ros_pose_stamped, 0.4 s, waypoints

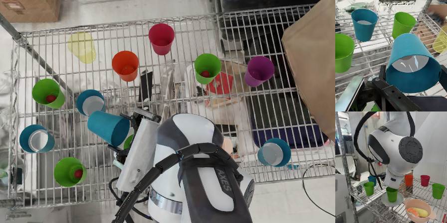R 679 101 151, 49 69 -53, 87 -43 25, 75. Camera 531 -2 855, 25 -2 -97, -8 -100 0
pose: {position: {x: 0.6787, y: 0.1012, z: 0.1513}, orientation: {x: -0.711, y: -0.511, z: -0.458, w: 0.154}}
gripper: {position: 0.0751}

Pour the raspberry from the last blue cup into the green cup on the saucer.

pose: {position: {x: 0.6649, y: 0.0959, z: 0.1407}, orientation: {x: -0.683, y: -0.483, z: -0.517, w: 0.182}}
gripper: {position: 0.0346}
